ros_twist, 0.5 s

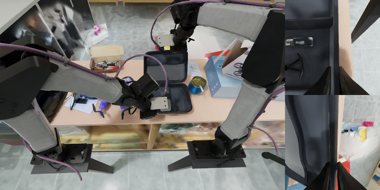R 442 -176 177, 47 -1 -88, 88 5 47, 10. L 165 -78 38, 4 -58 -82, -100 2 -6, 10. Camera -87 -1 558, 56 -2 -83, -3 -100 1

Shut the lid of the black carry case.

right_twist: {linear: {x: 0.001, y: 0.001, z: 0.000}, angular: {x: 0.00, y: 0.10, z: -0.01}}
right_gripper: {position: 0.051}
left_twist: {linear: {x: -0.001, y: 0.001, z: -0.001}, angular: {x: 0.00, y: 0.00, z: -0.01}}
left_gripper: {position: 0.001}
